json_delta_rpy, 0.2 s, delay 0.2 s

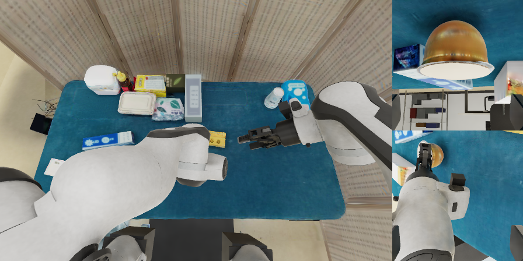R 408 -170 276, -12 76 -64, 5 -63 -77, 85. L 378 177 105, 17 86 -49, -98 19 -1, 85. Camera 223 -9 838, 36 1 -93, 7 -100 1

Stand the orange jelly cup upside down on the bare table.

{"done": true}
